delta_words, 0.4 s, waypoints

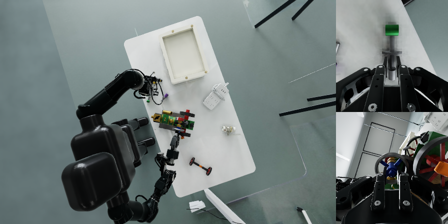R 59 1217 -75, 22 -1 98, 26 96 -5, 24. L -130 1399 189, -1 100 0, -98 -1 22, 18. Camera 1414, 0 100 4, 100 0 0

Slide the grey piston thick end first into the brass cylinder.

R up 1 tipaway 0 close 4 L up 13 cw 1 open 3
